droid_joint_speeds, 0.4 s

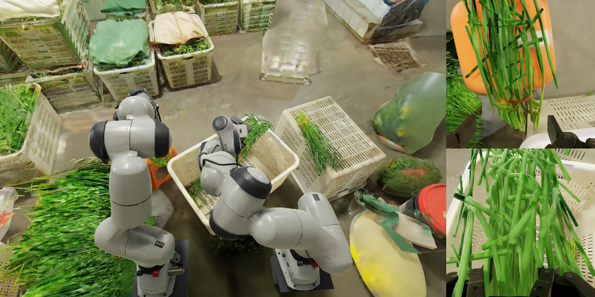R joints 96 53 -66 -125 44 148 50, 554 -89 94, 32 -30 -90, -71 -70 -2, 53. L joints -17 29 24 -113 -16 138 -9, 607 377 91, 0 1 -100, 44 -90 -1, 87. Camera -186 37 1144, 56 -3 -83, -6 -100 0

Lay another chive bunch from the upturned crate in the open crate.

[-0.05, 0.21, 0.13, 0.25, 0.04, -0.14, 0.32, 0.85, 0.06, 0.06, 0.01, 0.09, -0.04, -0.05, -0.03, 0.00]
